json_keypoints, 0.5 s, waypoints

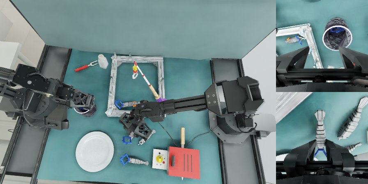R -97 8 32, -30 12 -95, -52 -85 6, 20. L -1 223 172, 6 -13 -99, 13 98 -12, 71. Camera -175 -21 802, 36 2 -93, 7 -100 1
{"right": {"points": [-61.0, -6.8, 145.4, -86.6, 24.5, 30.7, -107.2, -9.3, 32.9]}, "left": {"points": [-8.4, 238.6, 290.9, 4.8, 268.1, 166.8, -7.0, 178.8, 177.4]}}

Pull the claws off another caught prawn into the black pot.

{"right": {"points": [-32.1, 1.1, 196.1, -73.9, 13.4, 83.6, -89.2, -5.9, 90.0]}, "left": {"points": [-51.1, 198.8, 284.9, -21.9, 202.2, 159.9, -51.1, 119.0, 184.3]}}
